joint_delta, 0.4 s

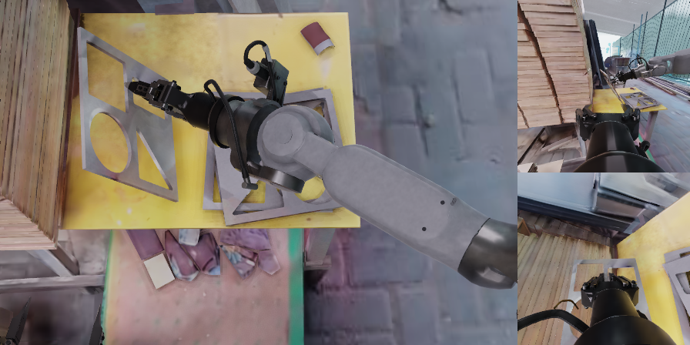R joints -9 63 -48 76 128 -10 7, 620 134 145, 50 78 -39, 5 -47 -88, 14. L joints 127 -70 -31 -134 -11 -7 -6, 297 210 174, 95 -13 -28, -14 -99 -2, 88. Camera 134 -30 1069, 35 -2 -94, -4 -100 0

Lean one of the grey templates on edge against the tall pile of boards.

R425592541390524516350486
